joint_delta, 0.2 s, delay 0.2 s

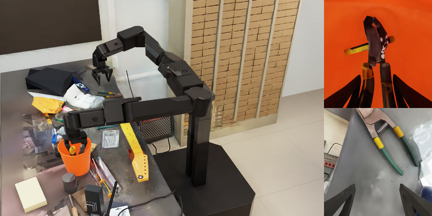R joints -115 73 118 -95 34 81 -53, 462 -456 59, -4 21 -98, 90 43 5, 70. L joints 103 -15 -126 28 100 -76 -82, 721 249 123, 3 28 -96, -100 -7 -5, 51. Torso joints 180. Base. Camera 770 1609 1267, -26 -78 -56, -95 32 0

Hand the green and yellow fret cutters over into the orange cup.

R481494545462570437426501 L497500502499497500503459 B500500500
